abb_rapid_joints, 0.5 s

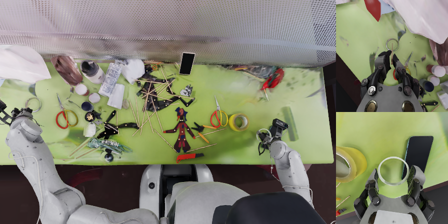R joints -117 -44 106 -121 -43 38 61, 295 -439 62, 37 -19 -91, -43 -90 1, 85. L joints 62 -24 -79 -49 19 14 -36, 422 821 190, 48 54 -69, 75 -66 0, 3. Camera 294 195 1110, 13 -7 -99, -1 -100 7
T_ROB_R: MoveAbsJ [-116.7,-44.4,106.0,-120.7,-43.0,38.2,61.4], vmax, fine, tool0;
T_ROB_R: g_MoveTo 85.1;
T_ROB_L: MoveAbsJ [62.3,-24.1,-78.5,-49.0,19.3,14.4,-36.1], vmax, fine, tool0;
T_ROB_L: g_MoveTo 2.7;

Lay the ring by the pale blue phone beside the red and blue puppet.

T_ROB_R: MoveAbsJ [-125.3,-53.4,92.0,-134.2,-59.3,44.0,59.2], vmax, fine, tool0;
T_ROB_R: g_MoveTo 77.9;
T_ROB_L: g_MoveTo 0.0;
